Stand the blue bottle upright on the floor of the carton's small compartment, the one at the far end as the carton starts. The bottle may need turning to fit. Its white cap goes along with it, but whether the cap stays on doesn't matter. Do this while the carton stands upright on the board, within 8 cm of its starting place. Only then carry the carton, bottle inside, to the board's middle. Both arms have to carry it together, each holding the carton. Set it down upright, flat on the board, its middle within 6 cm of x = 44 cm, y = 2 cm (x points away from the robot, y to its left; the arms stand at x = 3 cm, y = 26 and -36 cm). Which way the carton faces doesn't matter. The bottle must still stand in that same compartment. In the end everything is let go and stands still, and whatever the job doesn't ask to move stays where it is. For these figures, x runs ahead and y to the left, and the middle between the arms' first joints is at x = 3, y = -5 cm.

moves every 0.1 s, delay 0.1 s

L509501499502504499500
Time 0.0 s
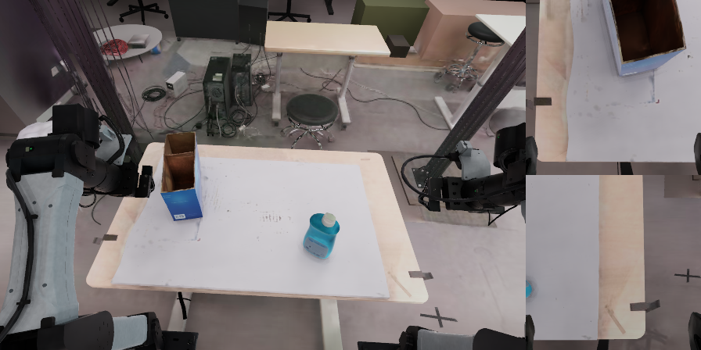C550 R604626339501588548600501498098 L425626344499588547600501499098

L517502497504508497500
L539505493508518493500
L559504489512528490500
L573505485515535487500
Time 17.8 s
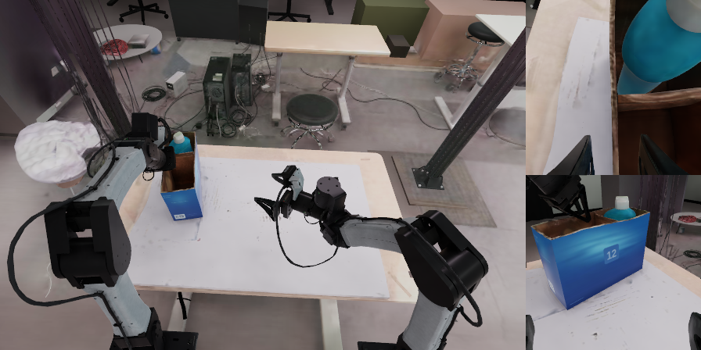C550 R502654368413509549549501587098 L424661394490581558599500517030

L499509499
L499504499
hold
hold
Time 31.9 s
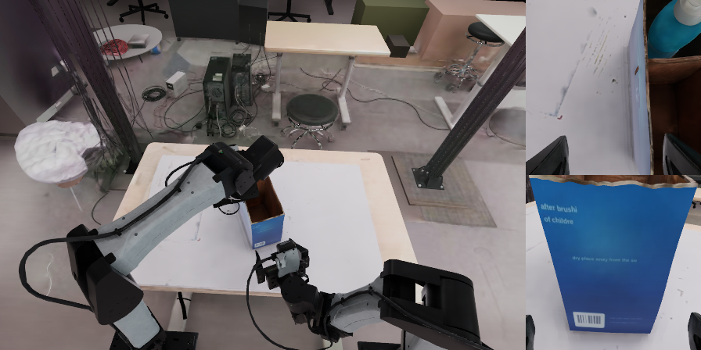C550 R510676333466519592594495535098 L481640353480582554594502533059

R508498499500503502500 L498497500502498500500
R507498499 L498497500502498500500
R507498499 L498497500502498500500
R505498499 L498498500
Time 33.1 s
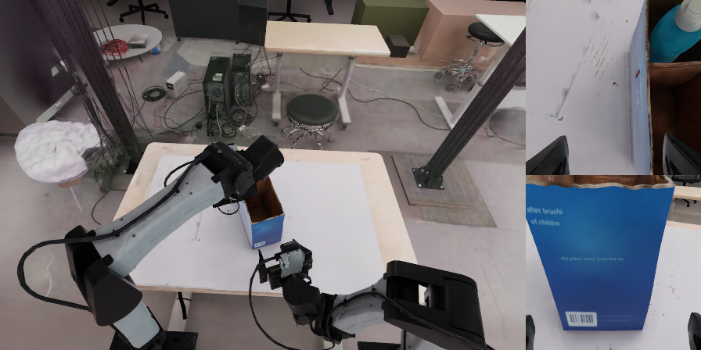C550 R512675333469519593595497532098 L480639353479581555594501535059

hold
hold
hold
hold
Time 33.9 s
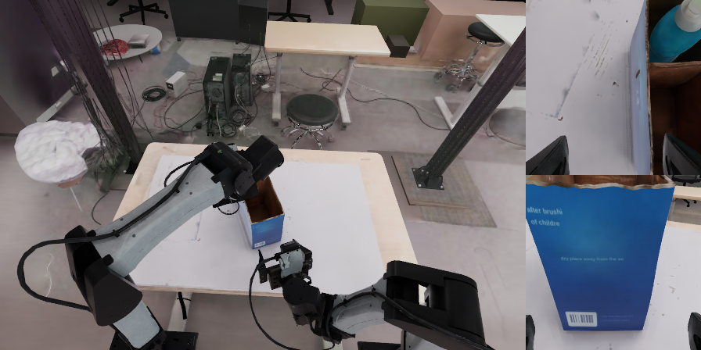C550 R512675333469519593595497532098 L480639353479581555594501535059

hold
hold
hold
hold
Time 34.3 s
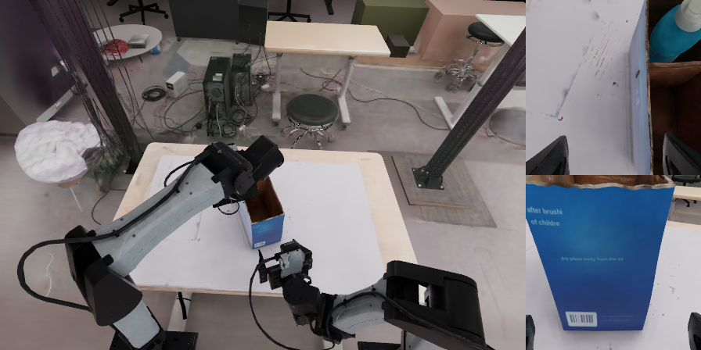C550 R512675333469519593595497532098 L480639353479581555594501535059

done
